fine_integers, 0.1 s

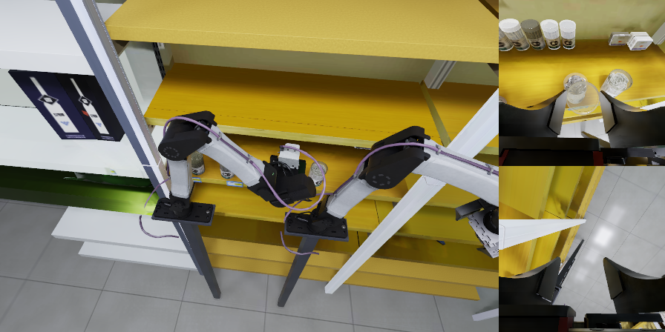R -51 -608 176, 34 -40 -85, -90 -42 -16, 78. L 146 -124 128, 96 -18 -20, -16 -98 10, 58. Camera -421 -54 841, 61 8 -79, 12 -99 0
-5101,-60807,17597,23953,-16039,7860,7818,14609,-12412,12845,22989,-1015,18657,5818

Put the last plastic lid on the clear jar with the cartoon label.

-5100,-60808,17599,23951,-16024,7881,7806,14704,-11885,12273,23273,-1352,19118,4660
